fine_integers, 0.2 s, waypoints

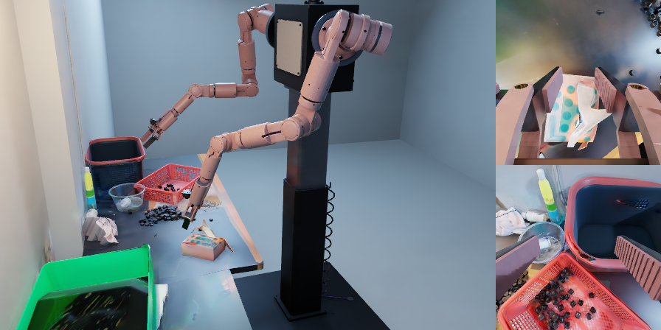R 574 -452 241, 75 1 -67, 3 -100 2, 81. L 484 90 112, 27 -29 -92, -56 -82 9, 40. Base. Camera 731 1533 852, -29 -89 -34, -95 31 0
57418,-45231,24066,28604,533,12794,8140,48369,8990,11162,27716,-8302,5202,3996,0,0,0

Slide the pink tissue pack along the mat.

57424,-45240,24098,28594,539,12800,8140,50119,7901,10162,27225,-8896,5743,3915,-12,-3,0
